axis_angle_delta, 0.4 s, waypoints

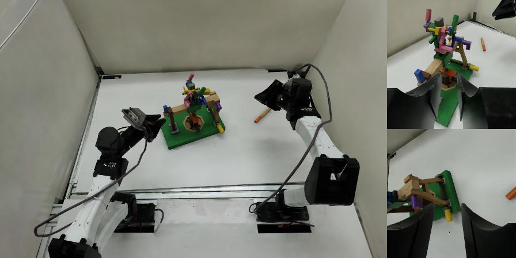R 408 -241 233, 84 35 -42, 2 -78 -63, 37. L 266 159 305, 72 -69 8, -69 -72 -3, 22. Camera -191 23 964, 53 2 -85, -1 -100 -3

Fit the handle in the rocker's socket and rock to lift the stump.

right position: 0.7 -1.2 -1.8; rotation: -0.06 0.87 -0.49 17.8; gripper: 3.8
left position: -2.7 3.7 -0.3; rotation: -0.68 -0.53 0.51 11.4; gripper: 2.2
